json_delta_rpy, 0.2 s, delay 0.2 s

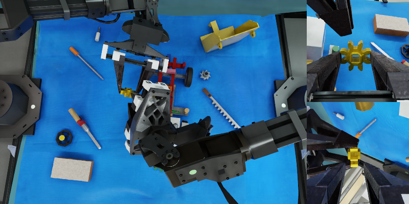R -25 58 197, 65 35 -67, -76 28 -59, 22. L 5 75 176, -90 21 -38, 12 96 25, 35. Camera -136 20 657, 23 -1 -97, 1 -100 1

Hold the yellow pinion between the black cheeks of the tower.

{"right": {"position": {"x": 3.6, "y": 2.1, "z": -2.9}, "grip": 0.34}, "left": {"grip": 0.00}}
